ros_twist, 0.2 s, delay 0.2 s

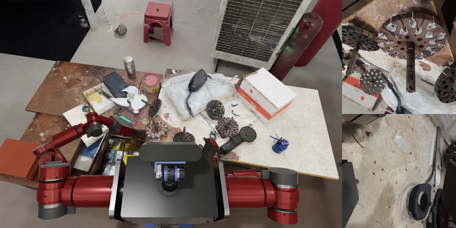R 364 -214 71, 81 9 -58, 57 -39 72, 55. L 403 204 173, 13 -64 -75, 67 62 -42, 77. Camera -141 4 1255, 52 -1 -85, 0 -100 1

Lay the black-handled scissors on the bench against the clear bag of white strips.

right_twist: {linear: {x: 0.099, y: -0.137, z: -0.031}, angular: {x: 0.43, y: 0.60, z: -0.75}}
right_gripper: {position: 0.054}
left_twist: {linear: {x: 0.000, y: 0.000, z: 0.000}, angular: {x: 0.00, y: 0.00, z: 0.00}}
left_gripper: {position: 0.078}
